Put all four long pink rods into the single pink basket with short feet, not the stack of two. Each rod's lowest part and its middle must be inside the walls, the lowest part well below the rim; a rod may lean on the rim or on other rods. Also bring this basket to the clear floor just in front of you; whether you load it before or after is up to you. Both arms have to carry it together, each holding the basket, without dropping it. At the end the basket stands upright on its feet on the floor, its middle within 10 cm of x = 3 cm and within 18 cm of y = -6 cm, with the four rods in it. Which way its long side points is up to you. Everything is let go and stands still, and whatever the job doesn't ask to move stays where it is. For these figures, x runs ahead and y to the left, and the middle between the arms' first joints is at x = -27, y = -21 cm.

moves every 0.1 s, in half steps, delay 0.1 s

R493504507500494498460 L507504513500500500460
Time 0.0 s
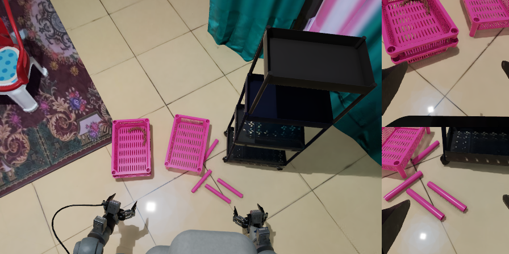C566 R566828306491561579599501510102e589748165 L436828314527559576595497468101e414744177

R487506513500490498460 L513506525498498498460
R469514529500476496460 L532514555496498498460
R454522541499466492465 L545520582494498497464
R442528558501454490477 L559524606493498495476
R431534568501446490488 L562526614493496495486
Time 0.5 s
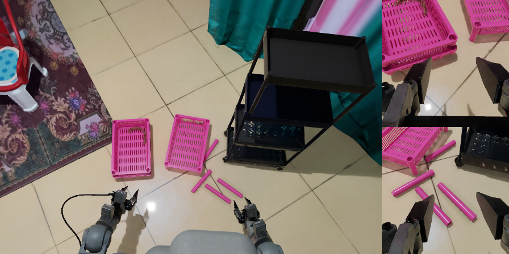C566 R558830313478561576595498530045e596754173 L442832326526563573595495470046e415753186

R431538574501444486500 L567528618493494495500
R429538574501444486500 L567528618493494495500
R429536572501444488500 L565528618493496495500
R433538573501444486500 L565530618492496497500e530558630
R431540576501444486500 L563532618492496497500e532546633
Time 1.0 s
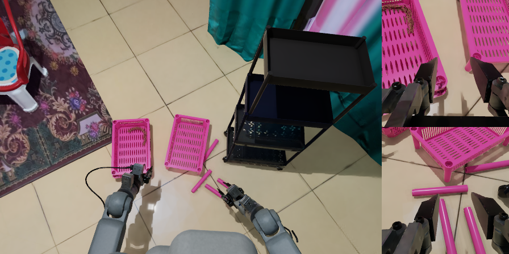C566 R537840331448566555564488576038e610767210 L458840358525567570597489477038e424775217

R432538578501444488500 L567532618491496495500
R431546574501448488500 L564538616491496495500
R427552572501452488500 L565538618491496495500
R432558557499466490500 L554552611492496497500e538500633
R441558550499476494500 L551562605494496499500e532486631
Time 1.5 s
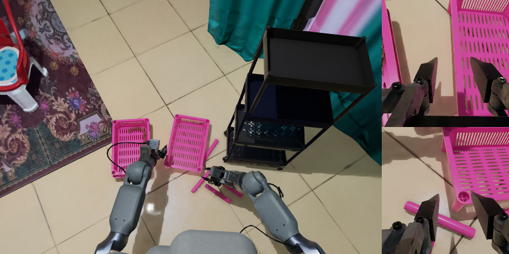C566 R519849347436570531527483595038e607773244 L473847385525570567597483481038e434782245

R463548526498486496500 L529558567494498503500
R483530514 L520542534
R496516502 L505522512
R496506500 L504508504e493494511
Le490496505
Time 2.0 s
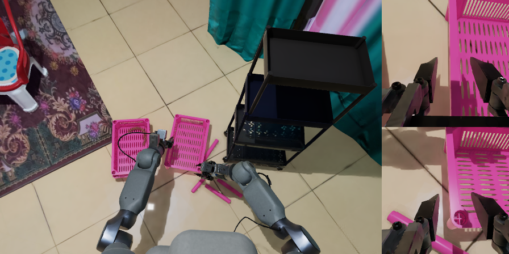C566 R512857352435572525518483597038e599775256 L479857397524572565597483483038e439780263

hold
hold
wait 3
R488514503 L503514512
R477528506500498500500 L508528523500498500500
R465542508 L516542535
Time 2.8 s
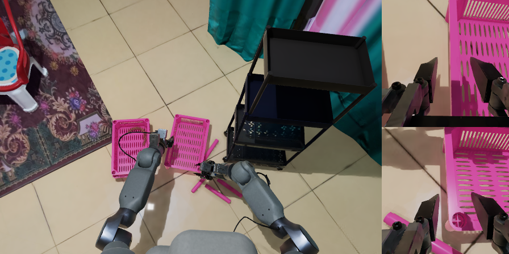C566 R509859353435572525517483597038e596775258 L479859400523572566597484483038e440779267

R461550514 L520552540e523478566
R471540511 L511542531e514478557
R483528506 L506532515
R498516504 L506516503
R500506500 L506506499
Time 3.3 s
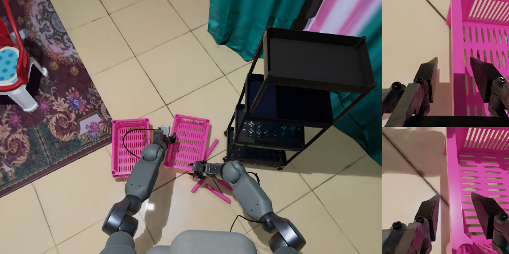C566 R502867355435572524517483597038e588776262 L482867407523572565597483484038e444776277

L504502500
L504500500
L506500499
L506500499
L506500499
L506498499
L506498499
L506500499
L506500499
L506500499
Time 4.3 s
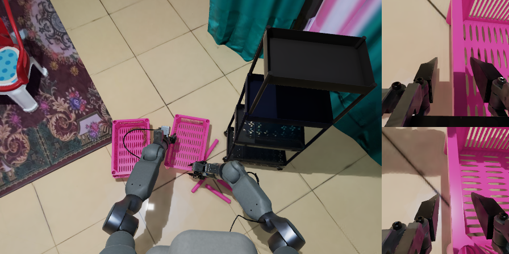C566 R502867355435572524517483597038e588776263 L482867407523572565597483484038e444776277

hold
hold
hold
hold
hold
R500500500500500500461 L500498500500500500462
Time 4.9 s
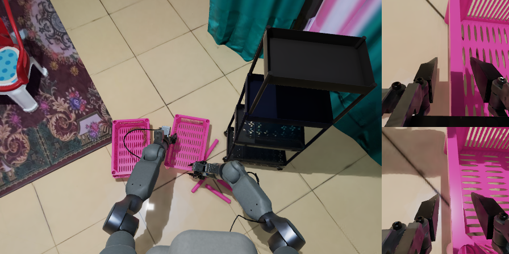C566 R503867355435572524517483597038e588776263 L482867407524572565597483483038e444776277

R500500500500500500461 L500498500500500500462
R500500500500500500473 L500500500500500500473
R500500500500500500489 L500500498500500500488
R500500500500500500489 L500500498500500500488
R500500500500500500489 L498500500500500500488e485494506
R500486500e517492506 L498486500e476494502
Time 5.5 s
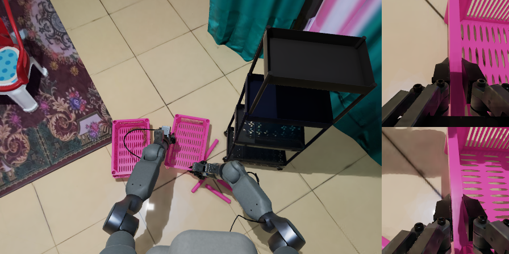C566 R503867355435572524517483597012e589776262 L482867407524572565597483484012e443776277

R498474500e524490503 L500474500
R498450498 L498448496
R495434490 L495432490
R484446465 L489444467
R476464444 L480464446e442508442
